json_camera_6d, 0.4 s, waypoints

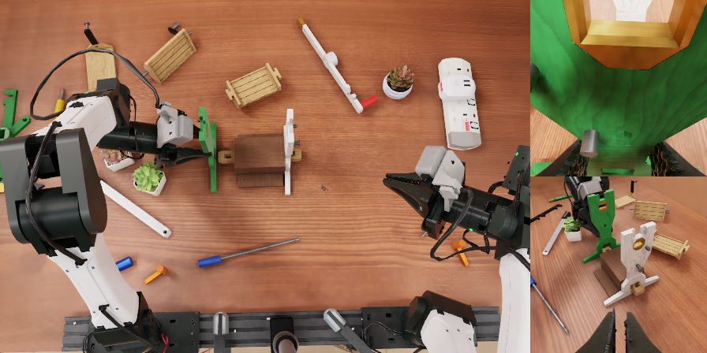R 191 8 669, -79 -32 53, 50 -83 24, 7. L -119 -61 863, 91 9 41, 3 96 -28, 34. Camera 880, -1 -30 -95
{"right": {"position": [0.191, 0.008, 0.669], "rotation": [-0.364, -0.455, -0.813, 0.501, -0.831, 0.241], "gripper": 0.007}, "left": {"position": [-0.119, -0.061, 0.863], "rotation": [0.420, -0.270, -0.866, 0.035, 0.959, -0.282], "gripper": 0.034}}

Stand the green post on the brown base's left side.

{"right": {"position": [0.191, 0.008, 0.669], "rotation": [-0.362, -0.455, -0.814, 0.500, -0.831, 0.242], "gripper": 0.005}, "left": {"position": [-0.115, -0.052, 0.860], "rotation": [0.414, -0.290, -0.863, 0.032, 0.952, -0.305], "gripper": 0.000}}
